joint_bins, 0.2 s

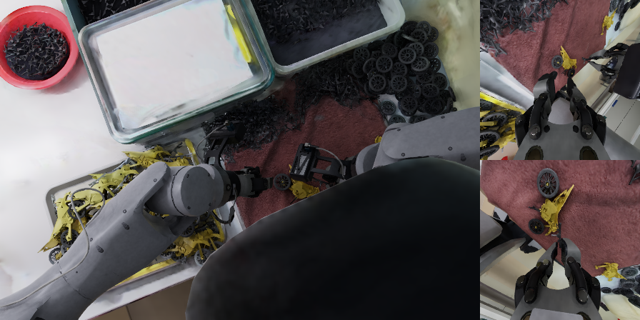R joints 8 -22 -45 -135 -13 21 42, 198 -182 60, 3 26 -97, 74 -66 -15, 7. L joints 43 -57 -18 -110 -2 32 -50, 253 -48 96, -10 -61 -79, -33 -72 60, 17. Camera 194 29 944, 14 -6 -99, -37 -93 0

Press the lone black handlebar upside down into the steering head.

125 125 128 131 128 130 125 0 128 128 128 128 128 128 128 38
